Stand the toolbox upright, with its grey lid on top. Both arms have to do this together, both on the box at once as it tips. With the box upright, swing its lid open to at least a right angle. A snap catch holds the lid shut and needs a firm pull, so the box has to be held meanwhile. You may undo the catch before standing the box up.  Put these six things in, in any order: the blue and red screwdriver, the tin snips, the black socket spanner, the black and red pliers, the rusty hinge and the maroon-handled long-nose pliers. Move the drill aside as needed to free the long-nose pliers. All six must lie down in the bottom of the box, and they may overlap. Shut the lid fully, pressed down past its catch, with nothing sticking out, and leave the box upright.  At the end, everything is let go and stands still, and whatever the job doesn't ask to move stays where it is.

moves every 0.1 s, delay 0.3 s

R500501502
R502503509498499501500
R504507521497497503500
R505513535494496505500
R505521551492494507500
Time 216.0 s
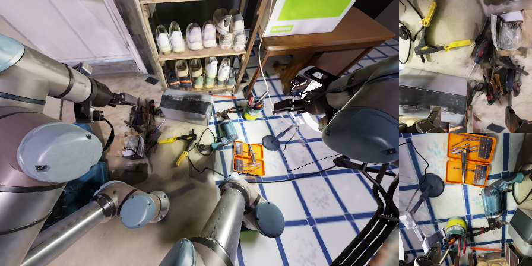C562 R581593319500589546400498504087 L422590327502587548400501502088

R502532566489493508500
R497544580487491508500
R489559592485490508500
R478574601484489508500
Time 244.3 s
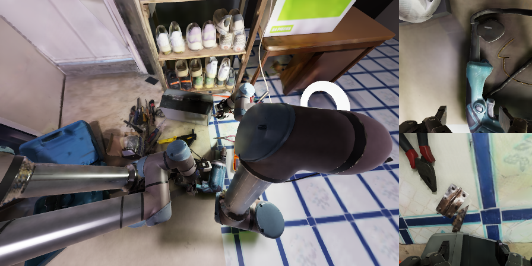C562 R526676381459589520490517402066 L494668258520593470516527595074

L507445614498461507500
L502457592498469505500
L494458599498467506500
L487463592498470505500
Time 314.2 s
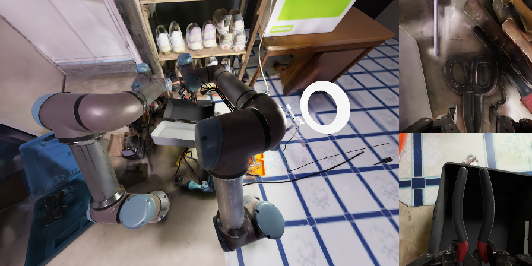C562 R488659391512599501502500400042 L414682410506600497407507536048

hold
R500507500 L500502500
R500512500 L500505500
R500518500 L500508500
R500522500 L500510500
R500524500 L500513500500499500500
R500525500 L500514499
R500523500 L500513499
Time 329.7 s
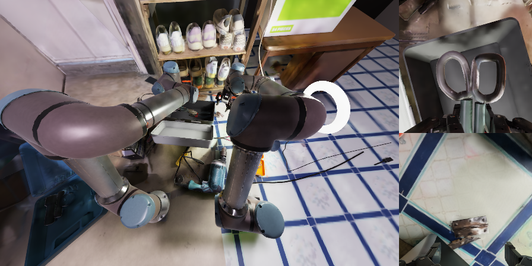C562 R536679394482597484566500425087 L460667387499600500539500592036

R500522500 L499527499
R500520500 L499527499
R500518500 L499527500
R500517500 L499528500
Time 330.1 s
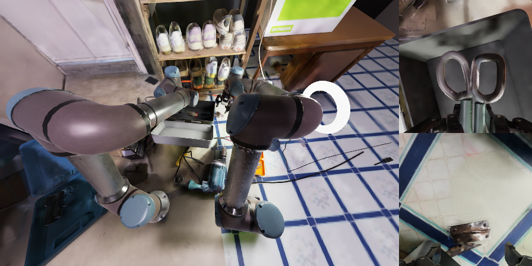C562 R536684394482597484566500425087 L460673387499600500539500592036

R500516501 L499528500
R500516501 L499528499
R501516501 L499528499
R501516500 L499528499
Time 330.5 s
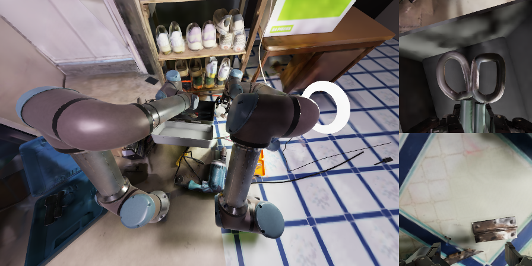C562 R536688394482597484566500425087 L460679387499600500539500592036

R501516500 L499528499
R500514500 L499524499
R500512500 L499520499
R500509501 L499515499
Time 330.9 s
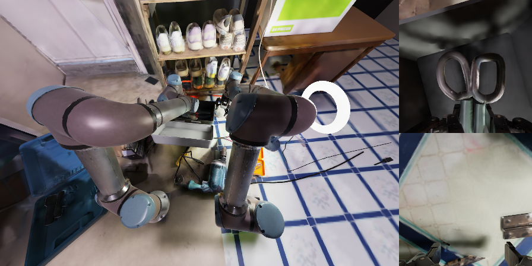C562 R536692394482597484566500425087 L460685387499600500539500592036

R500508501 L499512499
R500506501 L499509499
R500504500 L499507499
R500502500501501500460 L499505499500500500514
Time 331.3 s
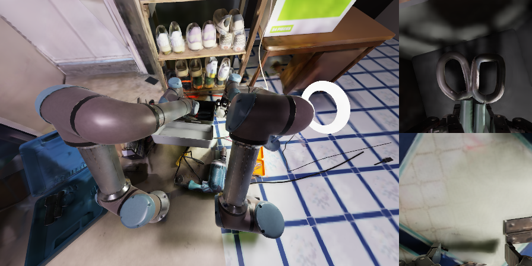C562 R536695394482597484566500425087 L460689387499600500539500592036

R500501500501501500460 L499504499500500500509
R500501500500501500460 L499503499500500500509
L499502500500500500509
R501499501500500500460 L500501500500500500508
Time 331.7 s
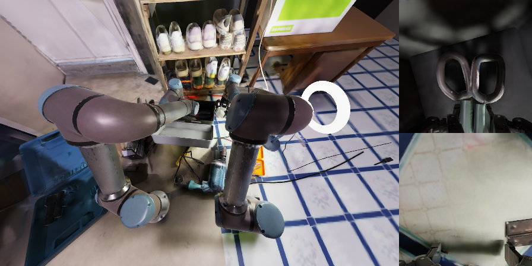C562 R536696394482597484565500424087 L460691387499600500539500592036

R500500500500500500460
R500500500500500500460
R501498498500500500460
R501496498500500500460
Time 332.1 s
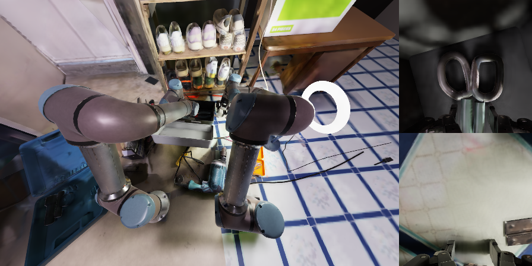C562 R537695394482597485565500424050 L460691387499600500539500592044

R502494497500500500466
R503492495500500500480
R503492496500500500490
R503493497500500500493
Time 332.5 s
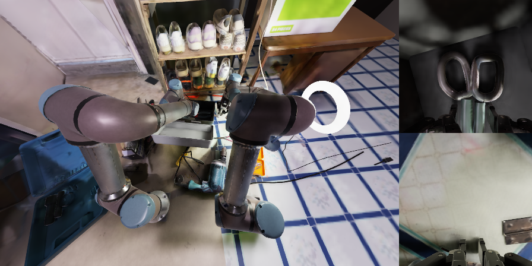C562 R537694394482597485565500424015 L460692387499600500539500592044

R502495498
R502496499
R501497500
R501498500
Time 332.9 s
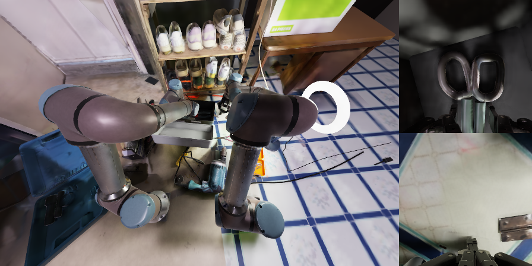C562 R538693393482597485565500424000 L459692387499600500539500592044

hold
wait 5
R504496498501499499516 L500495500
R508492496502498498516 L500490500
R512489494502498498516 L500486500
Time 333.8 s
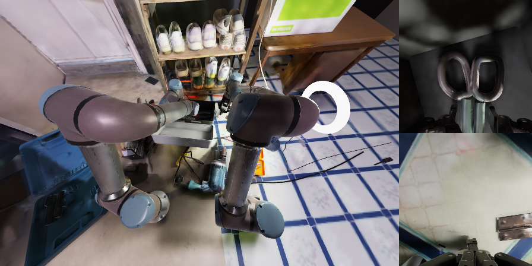C562 R538692392482597484565500424000 L460691387499600500539500592044

R515487492503497497516 L500483500
R515487492503497497510 L500482500
R515489492503497497524 L500480500
R514492492504497497524 L500479499
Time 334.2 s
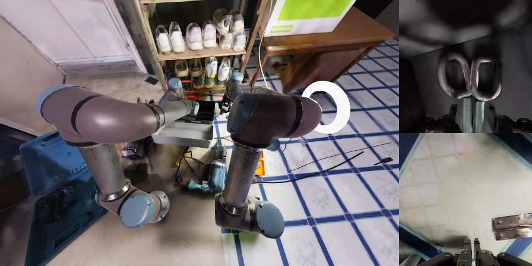C562 R539691392483597485566500425011 L460690387499600500539500592044

R514494492504496496524 L500477499
R514496492504496496524 L500477499
R514497492504496496516 L500476499
R511498493503497497500 L500481500
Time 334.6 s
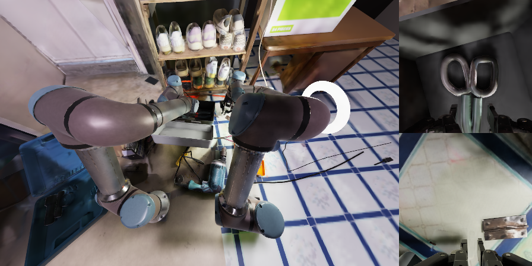C562 R543688390486598488568500426020 L460685387499600500539500592044

R511499494503497497524 L500480500
R510499494503497497524 L500480500
R510499494503497497523 L500478500
R511499494503497496524 L500477500
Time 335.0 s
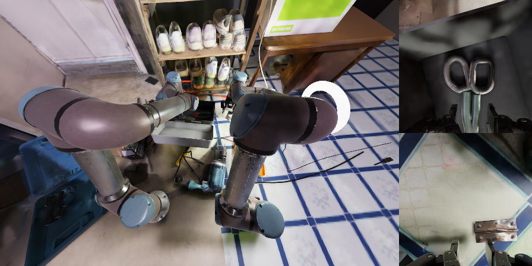C562 R546687388489599491570501428040 L460679387499600500539500592044

R510498494503497497516 L500477499
R510498494503497497500 L500478499
R509499495503497497500 L500480499
R509499495503498497524 L500482500
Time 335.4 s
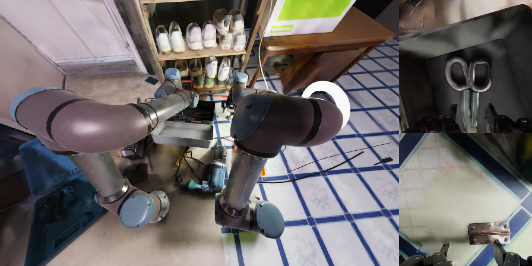C562 R549687387492599493572501430062 L460674387499600500539500592044

R508499496503498497524 L500483500
R507499496502498498524 L500485500
R506499496502498498524 L500486500
R505499496502498498517 L500488499
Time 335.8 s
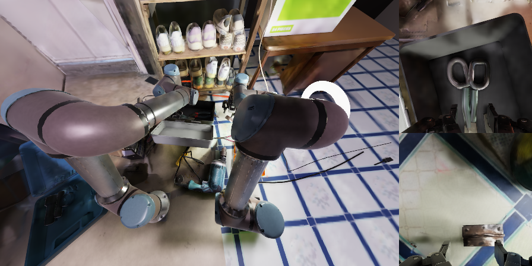C562 R551686386495600495573501432063 L460669387499600500539500592044

R505500497 L500489499
R505500497 L500490499
R504500498 L500491500
R504500498501499499500 L500492500
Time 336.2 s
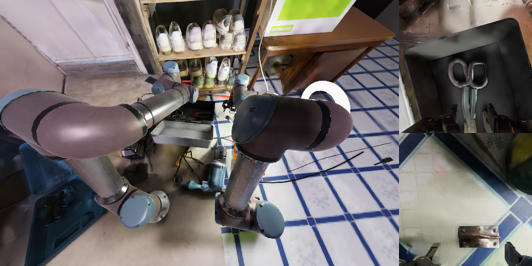C562 R553686385497600497574500433087 L460666387499600500539500592044

R503500498 L500493500
R503500498 L500494500
R503500498501499499500 L500494500
R502500498 L500495500
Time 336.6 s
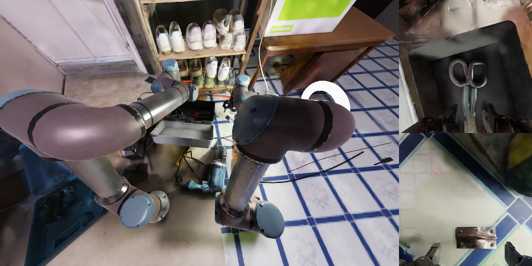C562 R554686384498600498575500434087 L460663387499600500539500592044

R502500498 L500495500
R502500499 L500496499
R502500499501499499500 L500496499
R502500499 L500496499
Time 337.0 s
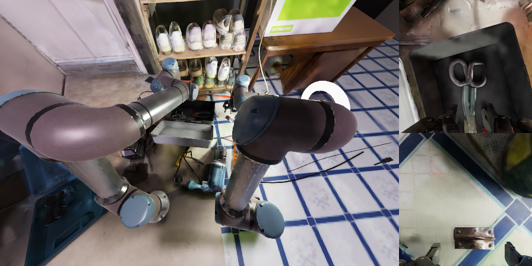C562 R554686384498600499575500434087 L460662387499600500539500592044

R502500499 L500496500
R502500498 L500496500
R502500498 L500496500
R502500498 L500496500
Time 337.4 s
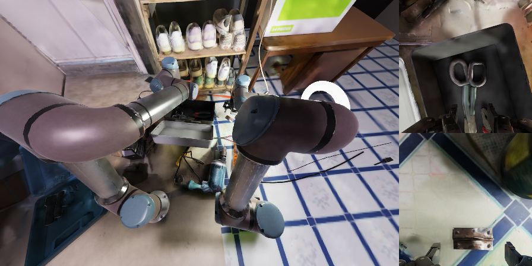C562 R555685384499600499576500435087 L460661387499600500539500592044

R502500499501499499500 L500496500
L500496500
L500497499
L500498499
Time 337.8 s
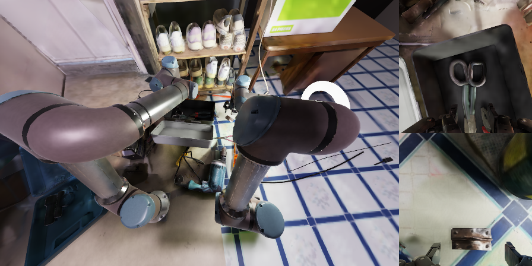C562 R555685383499600500576500435087 L460660387499600500539500592044

hold
hold
hold
hold
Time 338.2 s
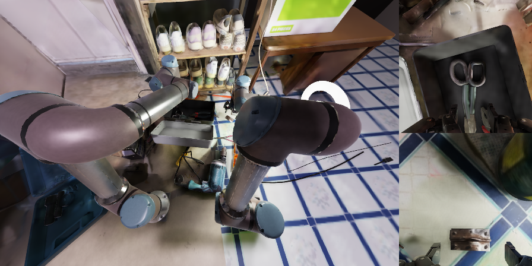C562 R556685383500600500577500436087 L460659387499600500539500592044

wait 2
R499506500501501499500
R498512500502502498500
R497518500504502497500
R496523498504502496500
R497520498504502497500
R497521498503502497500
R498522499
